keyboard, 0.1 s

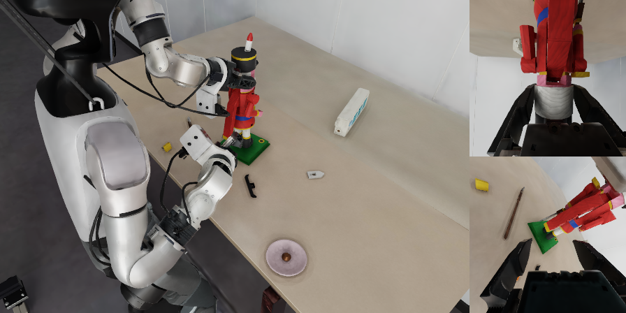R -19 529 597, 12 35 93, 68 -71 18, 69. L 18 416 698, 60 50 63, -73 2 68, 56. Camera 624, 0 69 73, 100 0 0

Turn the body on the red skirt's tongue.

L> w1 e4 x10
